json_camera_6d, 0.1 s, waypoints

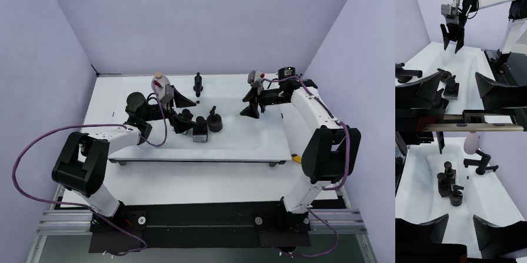R 182 -102 838, -86 4 51, 23 -87 44, 61. L -12 -68 760, 99 -16 -3, 11 81 -57, 91. Camera 854, 0 -51 -86
{"right": {"position": [0.182, -0.102, 0.838], "rotation": [-0.459, -0.498, -0.736, 0.228, -0.867, 0.444], "gripper": 0.061}, "left": {"position": [-0.012, -0.068, 0.760], "rotation": [-0.112, -0.562, -0.819, 0.115, 0.812, -0.573], "gripper": 0.091}}

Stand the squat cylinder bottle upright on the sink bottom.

{"right": {"position": [0.174, -0.099, 0.812], "rotation": [-0.382, -0.528, -0.759, 0.206, -0.849, 0.487], "gripper": 0.062}, "left": {"position": [-0.012, -0.068, 0.760], "rotation": [-0.111, -0.564, -0.818, 0.113, 0.811, -0.574], "gripper": 0.091}}
